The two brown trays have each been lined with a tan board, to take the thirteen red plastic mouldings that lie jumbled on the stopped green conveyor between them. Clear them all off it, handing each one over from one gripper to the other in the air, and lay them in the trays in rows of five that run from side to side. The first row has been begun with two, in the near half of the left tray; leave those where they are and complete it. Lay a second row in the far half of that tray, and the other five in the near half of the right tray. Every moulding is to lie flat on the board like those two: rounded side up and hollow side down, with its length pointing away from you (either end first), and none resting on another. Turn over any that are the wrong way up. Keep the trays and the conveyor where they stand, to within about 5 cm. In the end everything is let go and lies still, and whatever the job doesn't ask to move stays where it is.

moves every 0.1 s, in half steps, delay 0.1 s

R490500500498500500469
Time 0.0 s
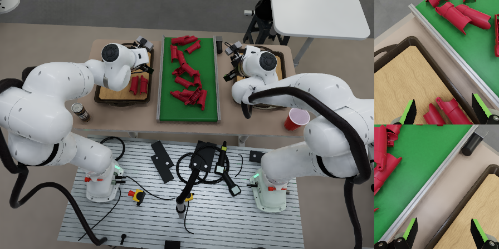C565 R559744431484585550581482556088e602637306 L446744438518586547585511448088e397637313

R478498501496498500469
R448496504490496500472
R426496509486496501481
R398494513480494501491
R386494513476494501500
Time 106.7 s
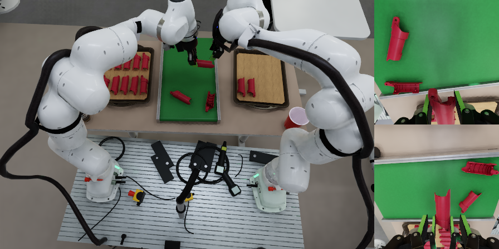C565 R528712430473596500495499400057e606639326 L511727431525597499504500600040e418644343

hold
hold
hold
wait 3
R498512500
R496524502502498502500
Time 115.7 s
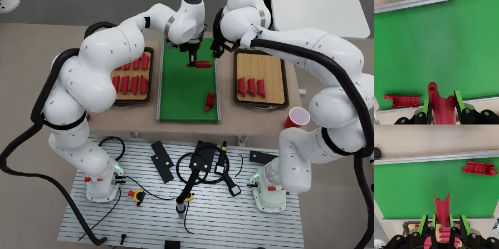C565 R529711430473596501495499400057e609639327 L508730432508600500504500600040e422647347

hold
hold
hold
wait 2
R496510502500498502500
R494522502
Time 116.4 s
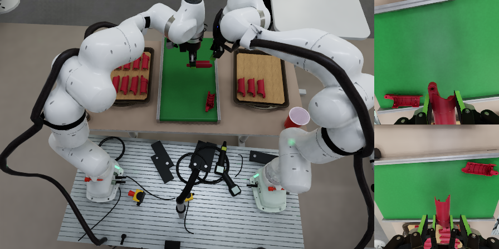C565 R529712430474596500496499400057e608639327 L509730432508600500504500600040e422647347

R488546505498498504500
R484560505
R482556505498500504500
R484544503
R490528500
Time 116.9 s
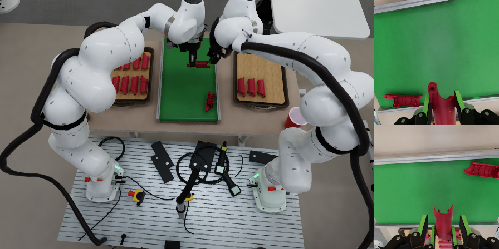C565 R526723431472596499496498400057e603639329 L509730432508600500504500600040e422647347

R492524500
R492516500
R494512500
R498504500500498502460
R498500500500498502460
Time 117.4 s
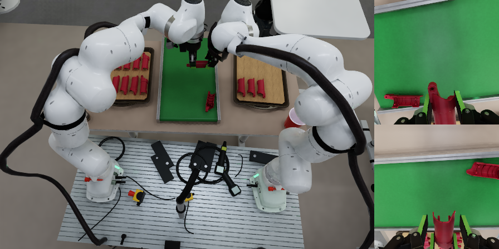C565 R524728431471596499497498400056e600639329 L509730432508600500504500600040e422647347

R500500500500500500460
R500500500502500500460
R498500500502500500464
R498500500502500500464
R500500500500500500464 L502500498500500500517
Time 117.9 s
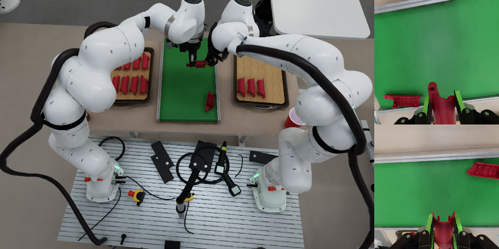C565 R524728431471596499497498400036e600639329 L508730432508600500505500600040e422647346

L502500498500500500517
R512502499 L500486498500500498517
R524502499 L498474500500500500512
R542506498500494500490 L494462500500502500500
R550508500500488498490 L498462498500506500500
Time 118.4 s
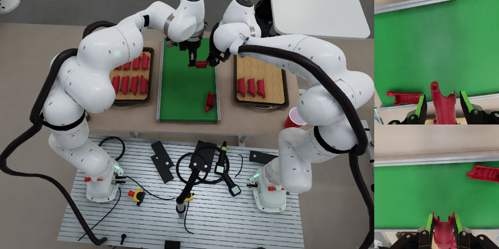C565 R527729431471596499498498400036e603639329 L509726431509600500505500600057e422647346

R570518499500474496490 L505482486498522500500
R584524498502462494490e536504506 L513500473498538500500
R608532497500450496490e544506508 L524522465498554500500
R620536497498442496490 L528532463498564498500
R626538498498440496490 L532540459498568496500
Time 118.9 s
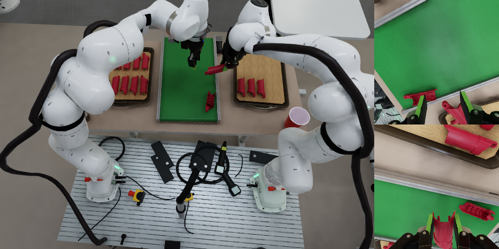C565 R549735431477597491531499405036e611640330 L512724425508600495537501593057e422646345

R622536500498438496490 L532542459498568494500
R620538499496438498490 L530544457498566494500
R624538500494438500490e515508521 L530544459498566494500
R622536500494438502490e529512527 L530544461498566492500
R622538498492438504490 L532544459498568490500
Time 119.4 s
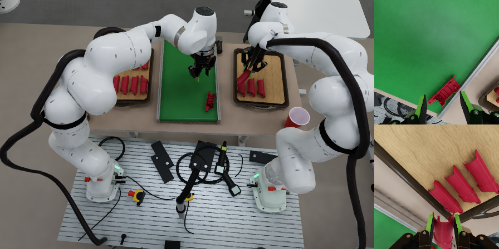C565 R581746430487597478578496437036e615642334 L520735413507599488585500553057e424648346

R622534500492442506490 L530544459497566488500
R616532503490444506490 L530546459497566488500
R596524504492454504490 L526540463498560490500
R578518502492464504490e535522520 L525536467498552490500
R548508502494476502490 L517524481498534492500
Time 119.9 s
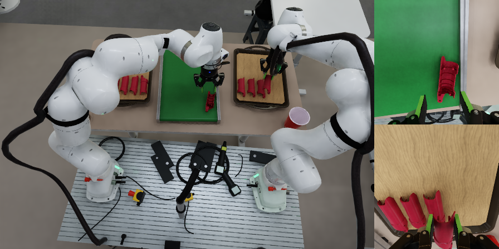C565 R609756430495594468598498482036e631648341 L528745402507598481600492496057e427649347

R530502501496486502490 L510516490498520494500
R512498501498494502490 L502506498500510498500
R508496500 L502502500
R504494500
R502494500 L500502504
